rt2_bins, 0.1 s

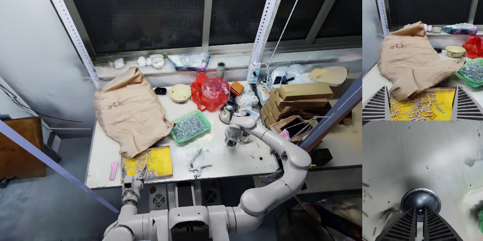R 544 -320 110, 24 -11 -96, 42 91 0, 12. L 361 269 221, 93 2 -37, 2 -100 -1, 119. Camera -136 13 1378, 56 -1 -83, -7 -100 -3

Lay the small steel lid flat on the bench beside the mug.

0 128 129 121 128 127 128 255 128 128 128 128 128 128 3
